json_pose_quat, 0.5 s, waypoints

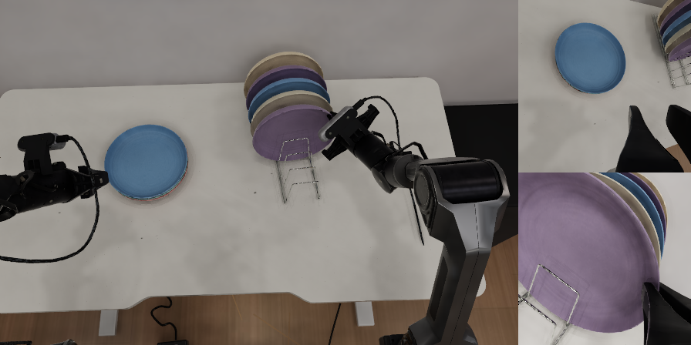R 492 -211 155, 82 35 -46, 55 -73 41, 3. L 316 264 262, 47 -39 -79, -12 -92 38, 30. Camera -9 -33 994, 41 -1 -91, -4 -100 -1
{"right": {"position": [0.492, -0.211, 0.155], "rotation": [0.021, 0.772, 0.367, 0.519], "gripper": 0.003}, "left": {"position": [0.316, 0.264, 0.262], "rotation": [0.203, 0.947, -0.008, 0.250], "gripper": 0.030}}

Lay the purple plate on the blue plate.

{"right": {"position": [0.497, -0.162, 0.258], "rotation": [0.016, 0.776, 0.365, 0.513], "gripper": 0.000}, "left": {"position": [0.316, 0.264, 0.261], "rotation": [0.205, 0.947, -0.008, 0.248]}}
